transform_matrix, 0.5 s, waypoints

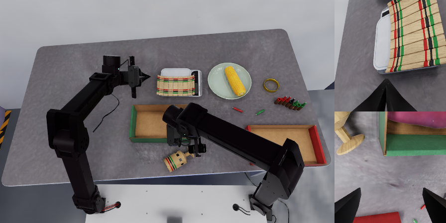R 240 -95 123, 18 -21 -96, 98 3 18, 74. L 512 106 115, 40 -72 -57, -80 3 -59, 0. Camera 0 -14 878, 41 4 -91, -2 -100 -5
right matrix: 0.012 0.983 0.183 0.240 0.976 0.028 -0.214 -0.095 -0.216 0.181 -0.959 0.123; gripper: 0.074
left matrix: -0.442 -0.804 0.397 0.512 -0.697 0.030 -0.716 0.106 0.564 -0.593 -0.574 0.115; gripper: 0.000

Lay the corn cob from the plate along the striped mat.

right matrix: 0.505 0.822 0.264 0.338 0.853 -0.522 -0.007 -0.186 0.132 0.229 -0.965 0.121; gripper: 0.076
left matrix: -0.443 -0.804 0.396 0.512 -0.698 0.031 -0.716 0.106 0.564 -0.593 -0.575 0.115
